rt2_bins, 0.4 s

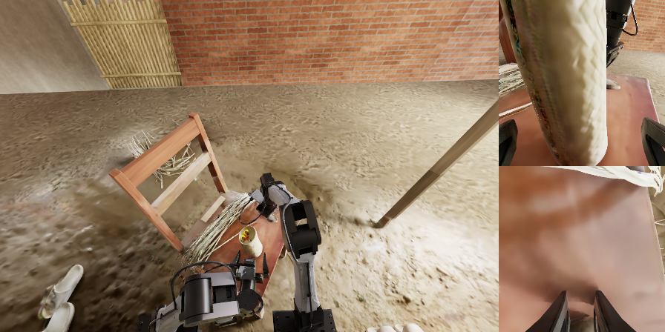R 436 -136 8, 13 12 -98, 75 -67 2, 22. L 216 -62 64, 98 -16 -6, -16 -98 11, 98. Camera -53 -64 881, 68 0 -74, -3 -100 -2

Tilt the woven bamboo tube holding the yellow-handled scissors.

0 115 115 129 129 126 129 200 151 127 127 120 126 144 0
